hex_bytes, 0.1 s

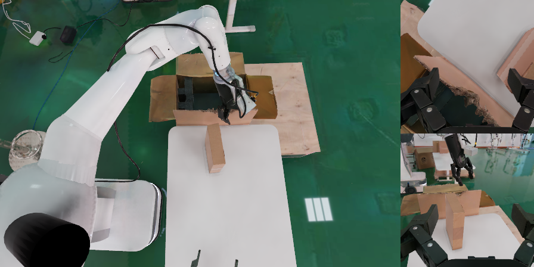R 48 656 -122, 23 9 97, 97 -5 -23, 95. L 150 828 347, 31 93 -21, -75 10 -65, 88. Camera 1122, 0 95 31, 100 0 0

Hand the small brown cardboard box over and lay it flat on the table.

8008008008008008000008869298357627BE935002
